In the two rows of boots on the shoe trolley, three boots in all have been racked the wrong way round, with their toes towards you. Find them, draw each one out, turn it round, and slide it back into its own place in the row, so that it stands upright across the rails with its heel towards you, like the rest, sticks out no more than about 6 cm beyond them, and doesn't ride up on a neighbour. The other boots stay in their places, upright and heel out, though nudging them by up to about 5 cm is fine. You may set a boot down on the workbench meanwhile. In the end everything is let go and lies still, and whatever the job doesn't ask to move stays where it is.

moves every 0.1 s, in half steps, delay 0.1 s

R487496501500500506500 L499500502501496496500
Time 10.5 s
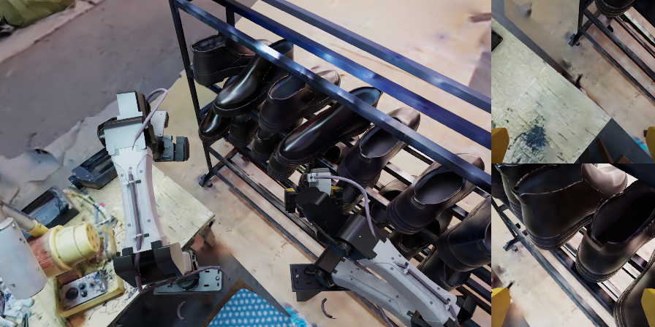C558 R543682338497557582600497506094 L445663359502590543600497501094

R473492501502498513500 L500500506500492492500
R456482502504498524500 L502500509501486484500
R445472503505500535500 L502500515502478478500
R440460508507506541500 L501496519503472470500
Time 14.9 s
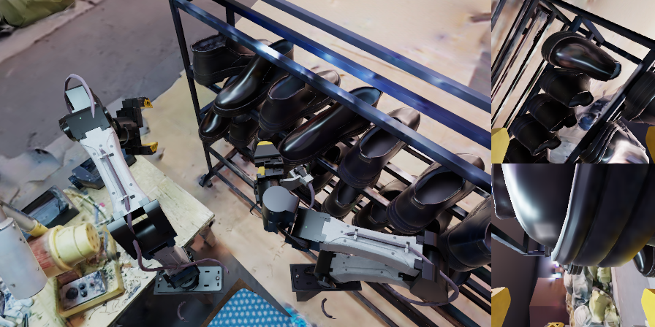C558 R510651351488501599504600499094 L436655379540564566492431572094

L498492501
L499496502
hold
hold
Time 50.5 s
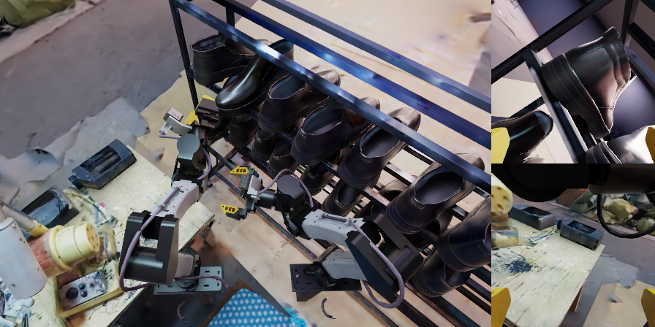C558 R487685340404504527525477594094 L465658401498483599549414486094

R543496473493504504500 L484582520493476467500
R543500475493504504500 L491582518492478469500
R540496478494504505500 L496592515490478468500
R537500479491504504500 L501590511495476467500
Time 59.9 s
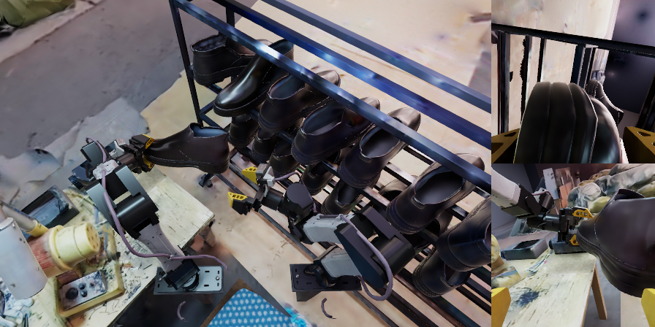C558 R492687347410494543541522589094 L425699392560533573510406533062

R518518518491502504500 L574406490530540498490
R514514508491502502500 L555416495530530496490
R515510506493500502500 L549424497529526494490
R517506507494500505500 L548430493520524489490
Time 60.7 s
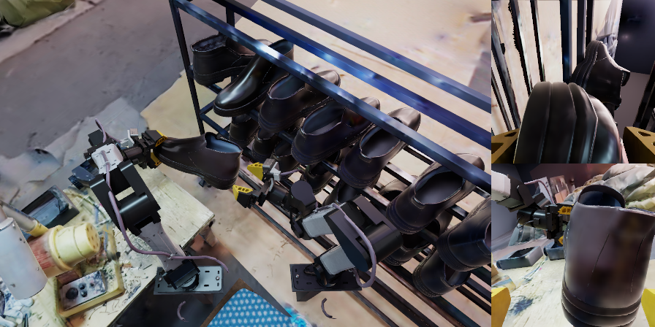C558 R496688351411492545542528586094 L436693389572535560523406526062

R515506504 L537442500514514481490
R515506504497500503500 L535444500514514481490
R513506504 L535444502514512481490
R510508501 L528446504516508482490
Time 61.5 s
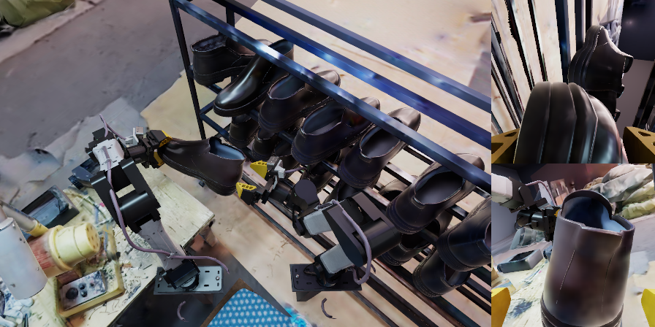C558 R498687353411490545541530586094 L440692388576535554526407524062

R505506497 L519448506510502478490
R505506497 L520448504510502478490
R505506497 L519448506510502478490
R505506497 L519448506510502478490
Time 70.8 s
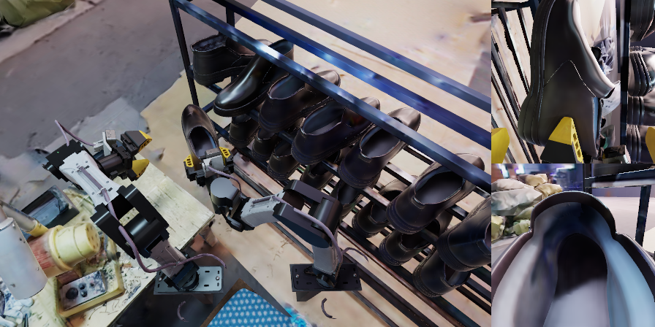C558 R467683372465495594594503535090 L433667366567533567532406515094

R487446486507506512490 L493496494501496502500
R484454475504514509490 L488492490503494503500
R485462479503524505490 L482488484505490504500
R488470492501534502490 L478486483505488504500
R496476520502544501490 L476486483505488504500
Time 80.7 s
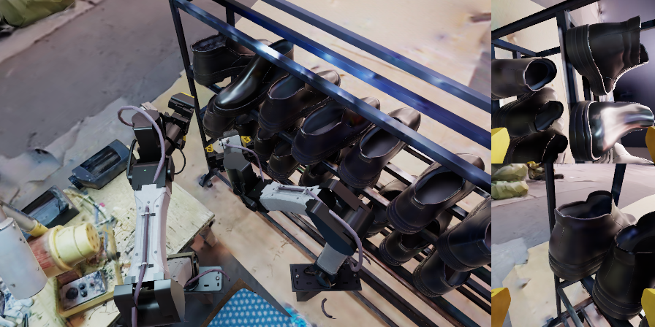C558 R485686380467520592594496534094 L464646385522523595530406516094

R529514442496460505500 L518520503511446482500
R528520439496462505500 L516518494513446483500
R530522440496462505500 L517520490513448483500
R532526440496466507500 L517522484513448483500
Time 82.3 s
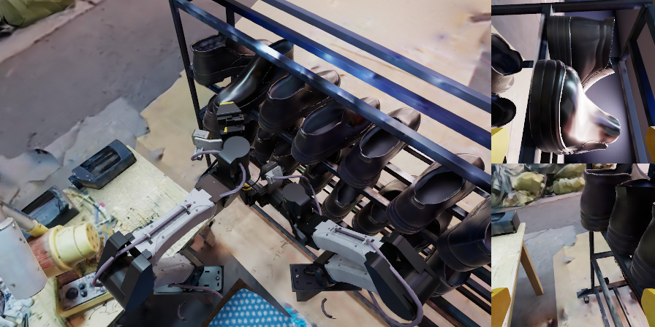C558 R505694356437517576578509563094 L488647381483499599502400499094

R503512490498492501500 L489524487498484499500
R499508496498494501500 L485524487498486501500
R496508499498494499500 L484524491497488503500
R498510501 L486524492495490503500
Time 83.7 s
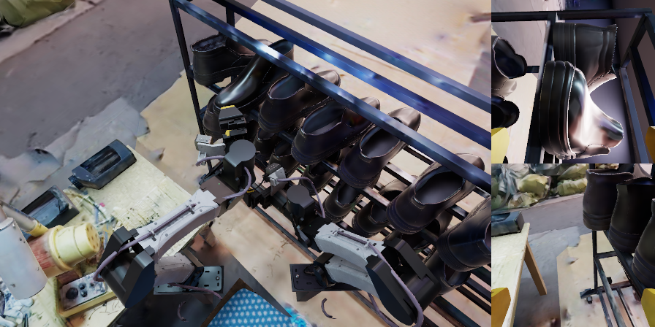C558 R506694355435517574576510564094 L488649379478499597501400499094

R498508499 L495504496
R498508499 L497502497
R498508499
R498508501
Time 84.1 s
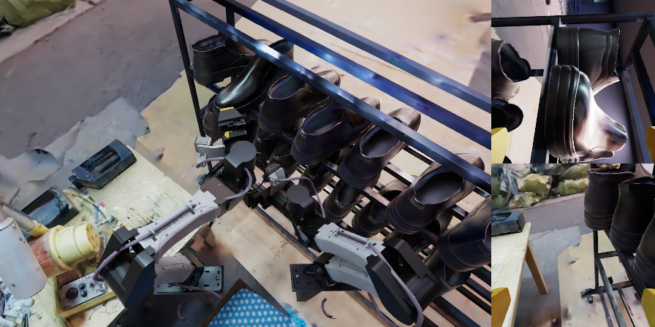C558 R506694354435517574576510565094 L487650379476499597501400500094

R498508501
R498508501
R498508499
R498506499
R500506500
R500506500
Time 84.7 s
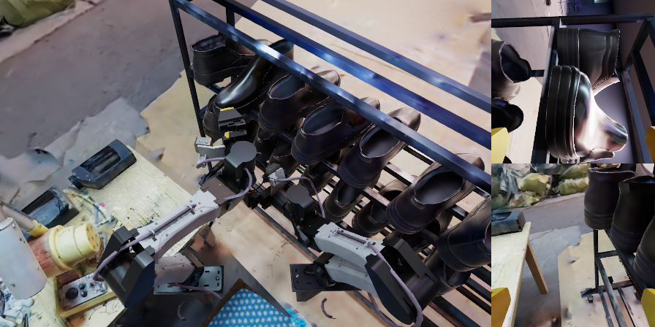C558 R506695354434517574575510565094 L487650379476500597502400500094

R498504499
R500506500
R500506500 L498504522
R500506500 L496508544502502501500
R500506500 L498510572
R499504502 L500508587
R500504500 L504494588502508501500
R500504500 L505478583506510500500
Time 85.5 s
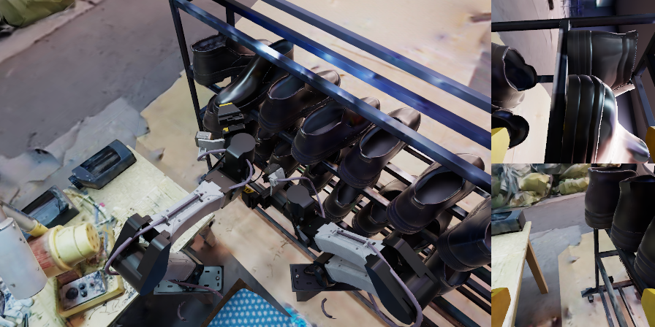C558 R506695354434517573575510565094 L485655391474502596503400503094

L506472566507510498500
L507476554506508500500
L507476535504506499460
L504478524504504499460
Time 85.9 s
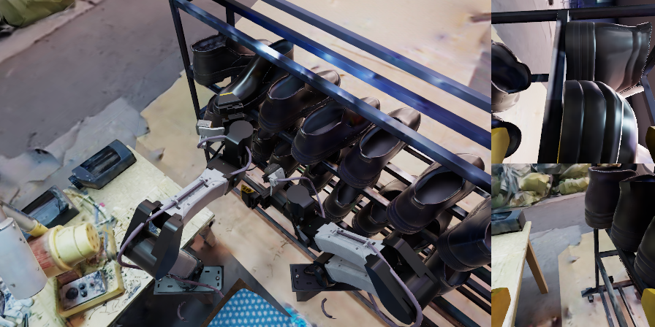C558 R506695354434517573575510565094 L486654398476500597501400501074

L501484517504504501460
L502504515499504504460
L502502515499504504460
L502502513499504504460
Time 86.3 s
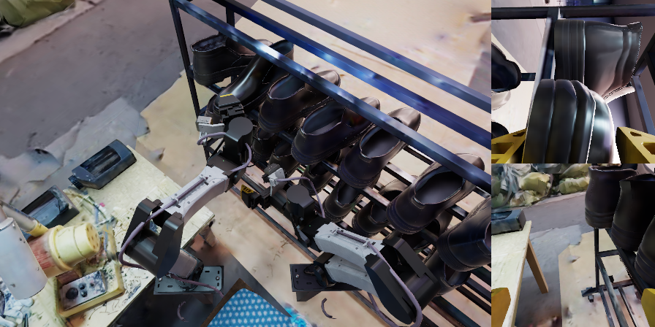C558 R505695354434518573575510565094 L486652399476499597500400499052

L502502513499504504460
L501472511505504497490
L500442506513502491490
L499412502519502485490
L499404502521502483490
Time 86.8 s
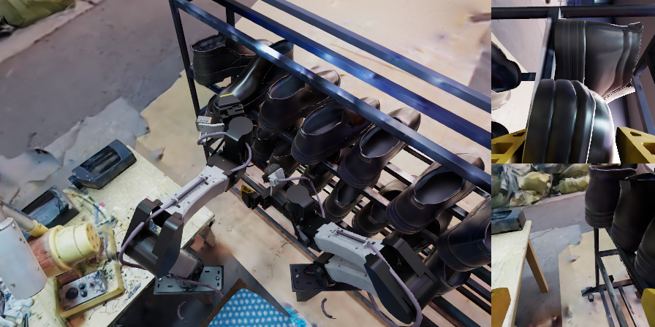C558 R506695354434518573575510565094 L486651399476500597500400500052

R498500501499498502500 L480394498524508482490
R496498501 L460386493524512482490
R492496500501494504500 L442384485526518482490
R490492499500492506500 L432382474528520483490
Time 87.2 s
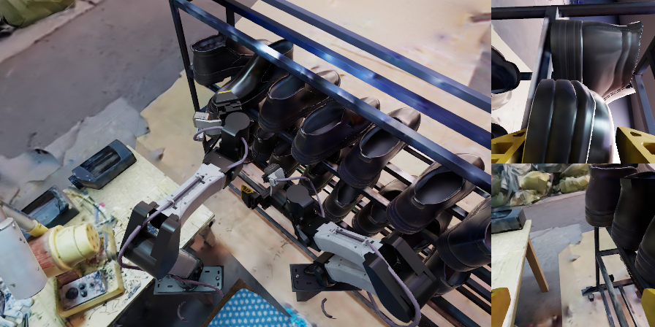C558 R505695355434517573575510566094 L482649400480502598501400503052

R490494499500492506500 L427388464529524485490
R488494497500490508500 L429400457527528487490
R488492497499490510500 L433414450524532490490
R487496496497490510500 L441420446523534492490
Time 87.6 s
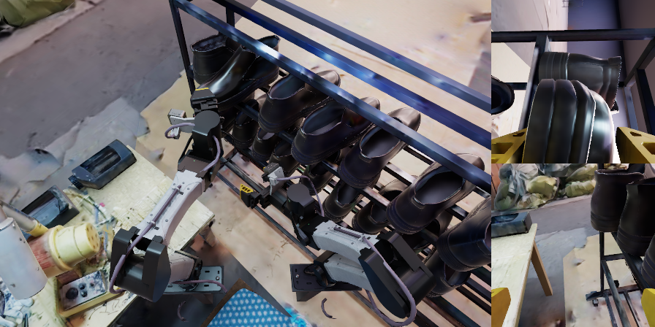C558 R504694355430514570572511569094 L467644396486502599500400502052

R489498495496492507500 L469422456523530492490
R491498495496492507500 L473422455525530493490
R490494497497490510500 L467426449523532494490
R492494498498492508500 L474430453522526496490
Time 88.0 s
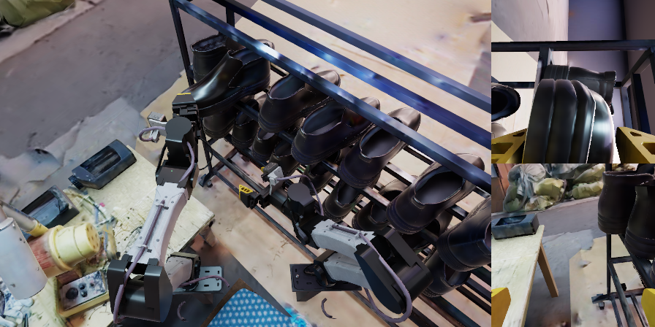C558 R503694355427512567568513572094 L458645390496503600499400503052

R489498495496492507500 L473424449521526498490
R489494495497490510500 L472426446519530499490
R487494496497490512500 L466430438516534501490
R487496494495488511500 L466428438516534502490
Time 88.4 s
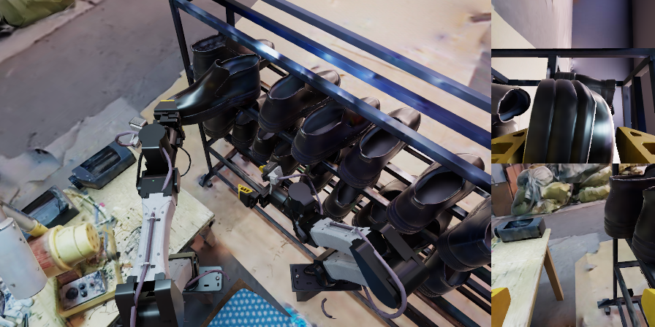C558 R501693354424509564565514575094 L447645384502505600499400506052

R486498492495488511500 L479430442512538503490
R486496492495488511500 L491428445509544505490
R484498491493486510500 L500420450508550509490
R482498491492484512500 L506414458509556513490
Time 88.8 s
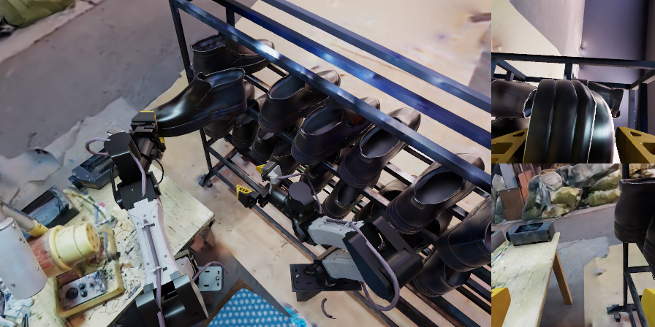C558 R500693354420506560560517578094 L437647377512514598497401514052

R481496488494484513500 L517442476504562514490
R479498486492484512500 L524472490503568518490
R479500486492484512500 L529494502506568516490
R479500486492484512500 L526500510512566518490
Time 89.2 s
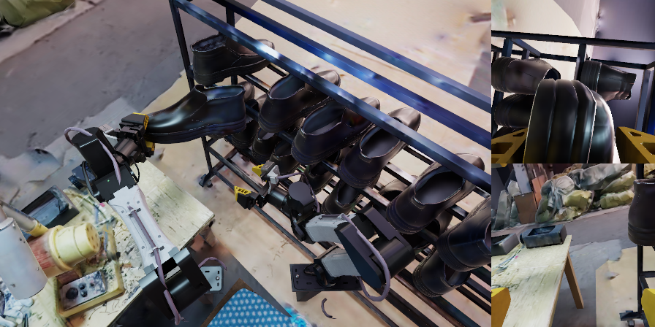C558 R497692352416502554553521582094 L436653376535526590501404527052

R480502484490484512500 L524502517516562515490
R482500484488486511500 L521502523521560514490
R485500485491488508500 L516478515528546510490
R487498488491490508500 L518478518531542507490
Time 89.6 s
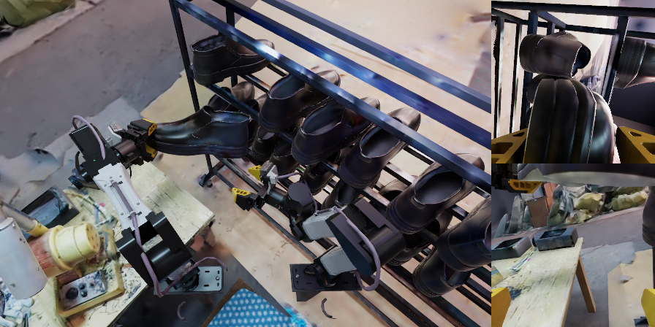C558 R495692351413499549547525585094 L437666379553535578512407533052

R489496488493490509500 L521484521529542502490
R491496489493492509500 L521482521526540495490
R496494493491492508500 L522492525524538495490
R501494496492494506500 L522486525527536493490
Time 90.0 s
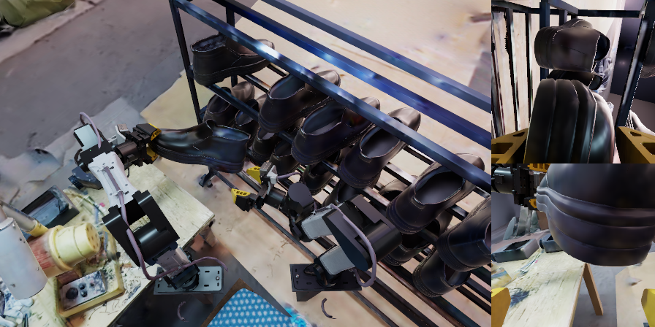C558 R494691350411497546543527586094 L437675381562538569520408533052

R504492499494494507500 L523482528527534491490
R504490501496496507500 L520472524530526490490
R506490502498496508500 L519466522529522487490
R509492505496498505500 L519458520527518485490
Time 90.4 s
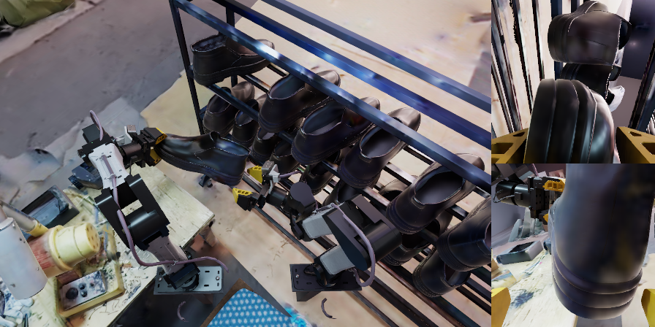C558 R495690350411494545541529586094 L439682383568540561527409530052

R509494505494498505500 L517458521526516482490
R508494502496498505500 L518458518522514481490
R506492502496498505500 L516454517521512479490
R506494502 L515452519521512479490
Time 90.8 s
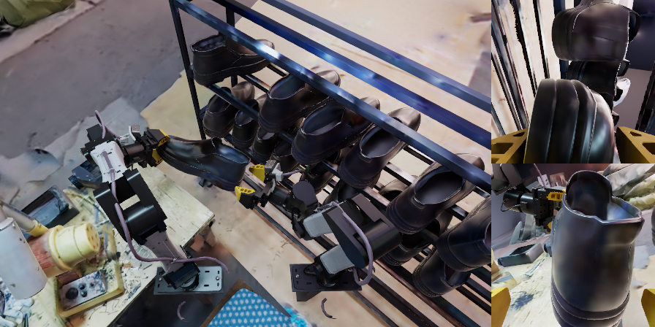C558 R497690351411493545541529586094 L440686384570541558530409528052

R505496504 L515452521521510479490
R505494504 L515454521521510479490
R504494501 L513450518521508479490
R500492500 L512446518521506479490
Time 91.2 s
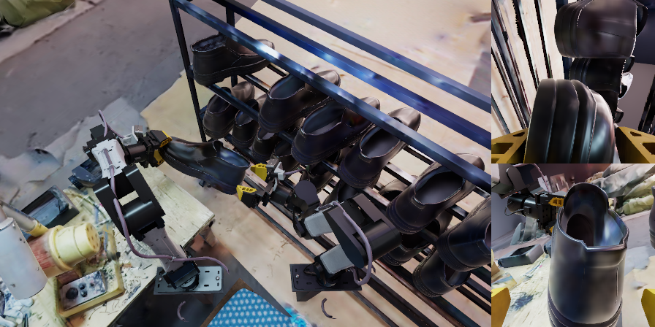C558 R498689352411493545541530586094 L441688385573541555532409527052

R500492500 L510440517521504479490
R500490500 L510438517519502476490
R500490500 L508438517519502476490
R500490500 L510440515517502476490
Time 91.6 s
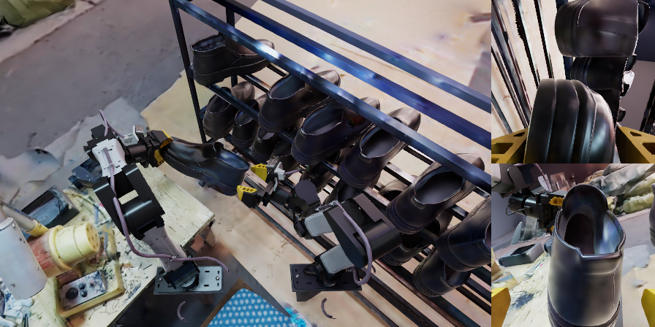C558 R498690352411494544541530586094 L441689385573542554533409526052

R500490500 L510440515517502476490
R500490500 L508440515517502476490
R500490500 L510440515517502476490
R500490500 L508440517517502476490
R500490500 L508440517519502476490
R500490500 L508440517519502476490
R499490502 L510440515517502476490
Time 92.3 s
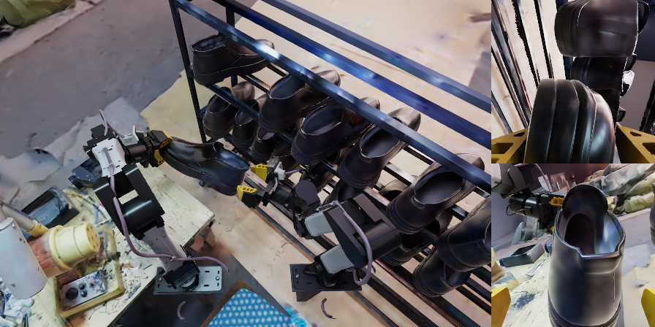C558 R498689351411493544540531586094 L441688385573542554533409526052

R499492502 L510440515517502476490
R499494502 L510440515517502476490
R499494502 L510440515517502476490
R499494502 L508440515517502476490
R499494502 L508440515517502476490
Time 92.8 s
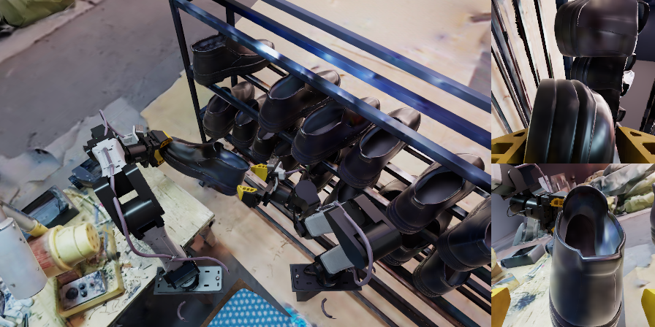C558 R498689351411493544540532586094 L441688385573542554533409526052

R499494502 L508440517519502476490
R499494502 L508442517519502476490
R499494502 L508442517517502476490
R499494502 L508442517517502476490
R499494502 L508440517517502476490
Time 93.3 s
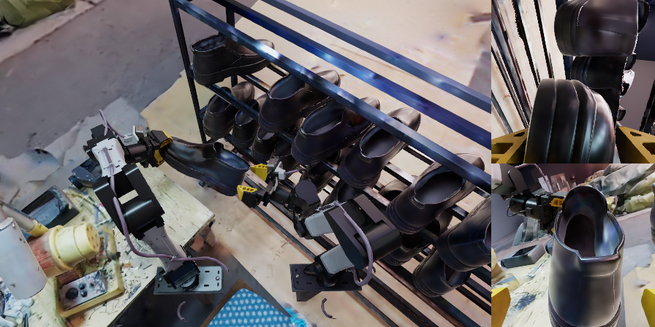C558 R498689351411493544540532586094 L441689385573542554533409526052

R499494502 L508440517519500476490
R499494502 L508440517519500476490
R499496502 L511440513517500476490
L511442512515500475490
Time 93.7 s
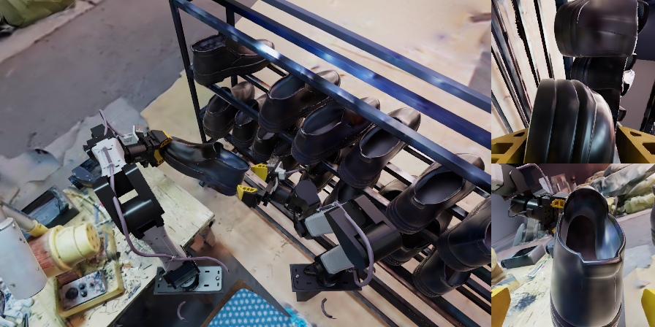C558 R498689351411493544540532586094 L441688385573542554533409525052

L511442512515502475490
L511442512515502475490
R484498520501498504500 L509440513517502476490
R466498538500494506500 L509440513517502476490
R445502553496492505500 L509440513517502476490
R431506551494492505500 L506440514517500476490
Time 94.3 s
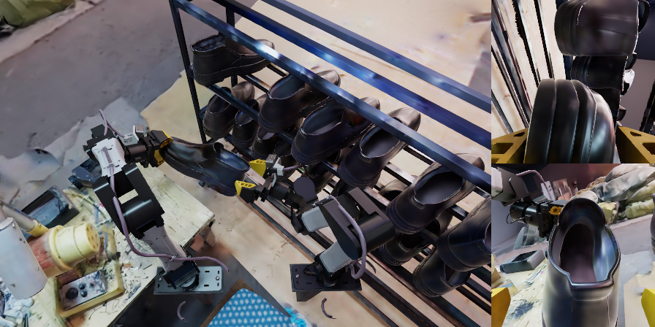C558 R495688357411490544539532586094 L441688385573542554533409526052

R445502532496494505500 L506440516517500476490
R445502524497496503500 L506440516517500476490
R442500527497498503500 L506440516517500476490
R444500530 L506440516517500476490
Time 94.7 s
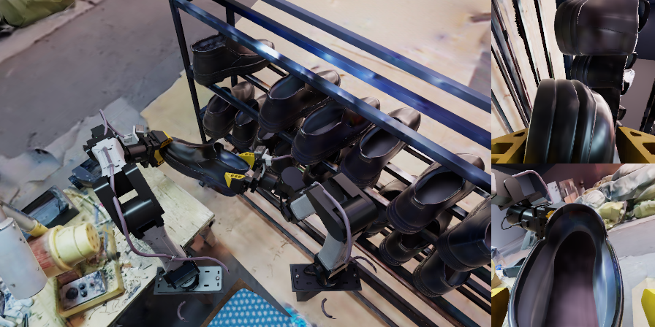C558 R486686362409487539533532589094 L441688385573542554533409526052

R452506528495504503500 L506440516517500476490
R470510518496504501460 L509444513515500475490
R476514510496502501460 L515454506513502475490
R480516503496500499460 L524460505513504475490
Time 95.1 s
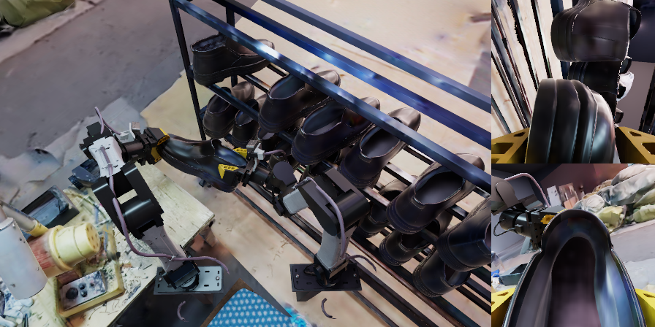C558 R483685366410486541535533588072 L439686386572541556533409524052

R480516498496498499460 L524460505513506475490
R480516498496498499460 L524460503512506474490
R480516498496498499460 L524460505513506475490
R482492499501500502490 L518480503510506486490
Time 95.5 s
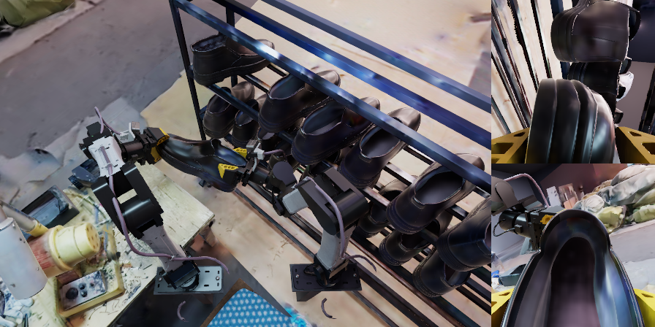C558 R483685366410486541535533588072 L438686386572541556533409524052

R482468499508500509490 L512500501507506496490
R482468499508500509490 L512498501507506496540
R481470501508500509490 L514498502507506496540
R482472499509500507490 L514496502507506496533
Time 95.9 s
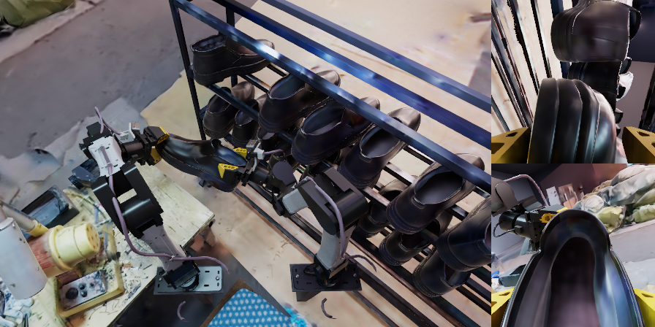C558 R482686365410487541534534588072 L440685386574538555530408523090

R487468502510500507490 L506506500504504501505
R490464505510502509490 L502510499
R490464505510502509490 L501512498
R490464505510502509490 L501512498503502505500
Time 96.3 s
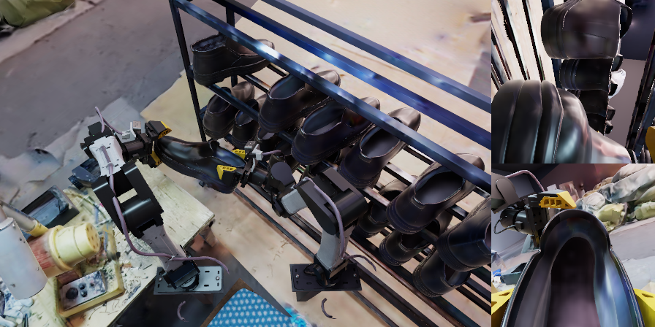C558 R481686365409487540534534588072 L440684386575537555529407523094

R490464505510502509490 L501512498503502505500
R490464505510502509490 L489508487503502505500
R490462505510502507490 L478506475502502507500
R492468506510502507490 L462500460503502511500
R497478503509502507490 L441496452508502517500
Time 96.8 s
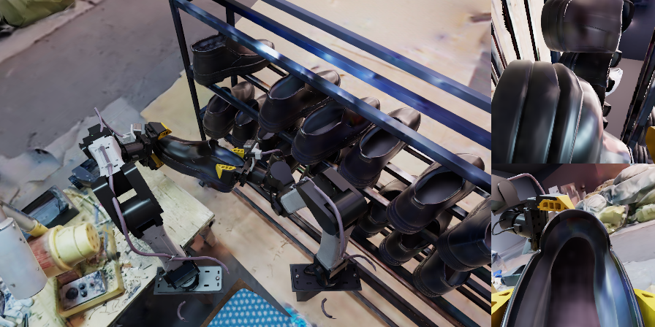C558 R480684365409485540533533588072 L440683382576536554525407528094

R494472505507506504490 L442494450511504520500
R490462505506510502490 L449496454515506521500
R482434503507520498490 L470500473517510521500
R484392499515528500490 L486506490517512521500
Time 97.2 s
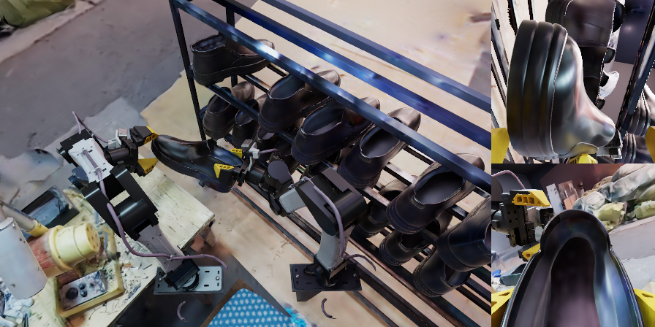C558 R478687366410493542537537585072 L433677375575536556524407527094

R487350496526536503490 L497510495513510518500
R494330498532540505490 L498508493509508513500
R505360504529534506490 L498508491507508512500
R512372503526536503490 L500506492509508511500
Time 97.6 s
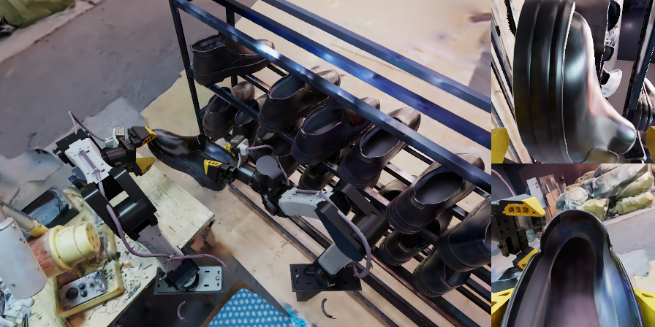C558 R474673363415494553549531582072 L433677375575536556527407524094

R511378499519538499490 L500502494511506513500
R509382492518536501490 L498502493509506511500
R513358485524536505490 L500500494509504511500
R517344484523540507490 L500500494511504512500
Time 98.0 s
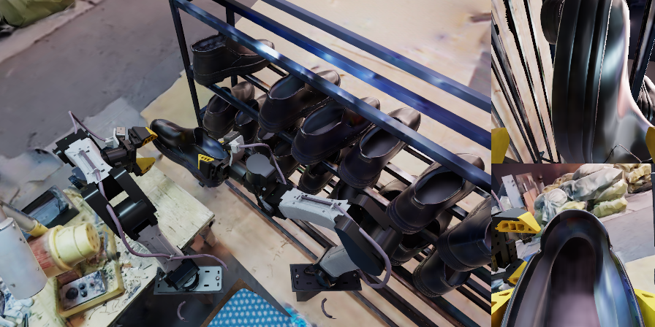C558 R471666362424501564563525574072 L434676374575535556527406523094

R521354485523538507490 L500500494511504512500
R528352483521540508490 L500500492511504512500
R533354480517544505490 L503500490511506513500
R534372483515538504490 L503502490511506513500
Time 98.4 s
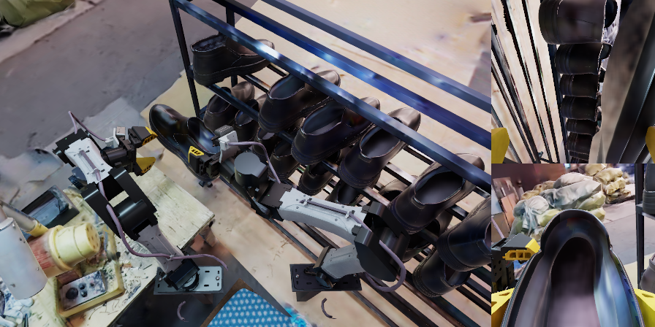C558 R470653359435502576575518564072 L434676375575535556527406522094

R540374482517538507490 L503502490511506513500
R544382484513538506490 L503504490511506513500
R542390483511538505490 L503504490511506513500
R541402487510530507490 L503504490511504513500
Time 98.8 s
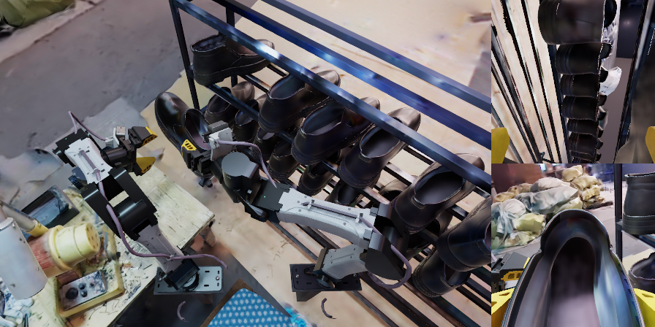C558 R470642356447502585584513552072 L434676375575535556528406521094

R540414493509530507490 L503504490509504513500
R537432494506530502490 L503506490509506513500
R531442492504528499490 L503508490507506510500
R524448495504524499490 L502508492507506510500
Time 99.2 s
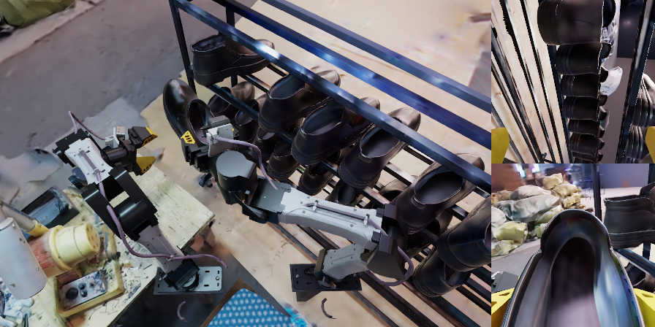C558 R474633355459500591590512541072 L434676375575535556529406520094

R520460497502522499490 L502508494507504510500
R516466501501524496490 L502510494507504512500
R516468501502526494490 L502510492507504510500
R516470501501524496490 L502510492505504510500
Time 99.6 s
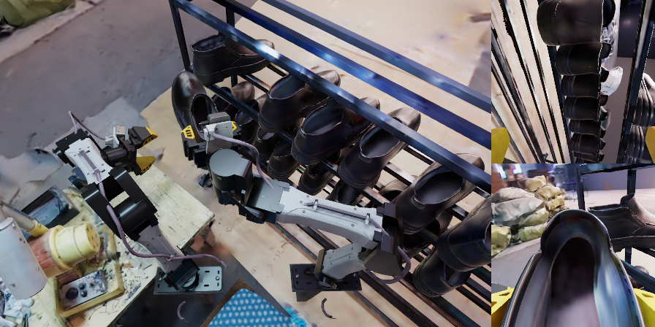C558 R476630355469501595595509531072 L434676375575535556529406519094

R515474498501518498490 L502510492505504510500
R513480499502510499490 L500510492505504510500
R507482498502506501490 L502510492505504510500
R503484497 L502510492505504510500
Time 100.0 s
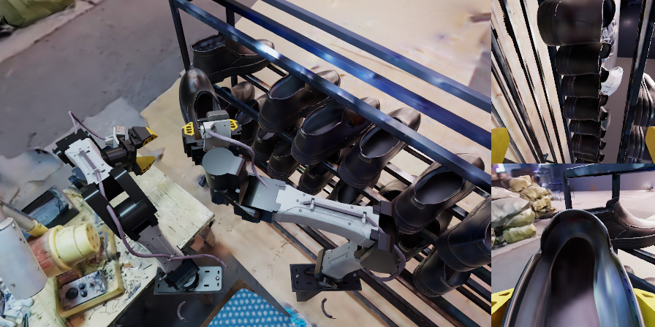C558 R477628356475501597597508524072 L434676375575535556529406519094

R501484496 L500510492505504510500
R501484496 L502510492505504510500
R501484498 L502510492505504510500
R501488498 L502510492505504510500
